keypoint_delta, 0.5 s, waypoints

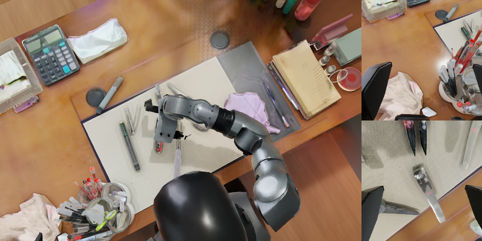R -50 893 209, -25 95 18, -94 -29 19, 82. L -328 690 -106, 2 57 82, 100 -3 0, 82. Camera 944, 0 98 19, 100 0 0

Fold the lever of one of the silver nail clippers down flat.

R472510482545461592536518518 L500500500
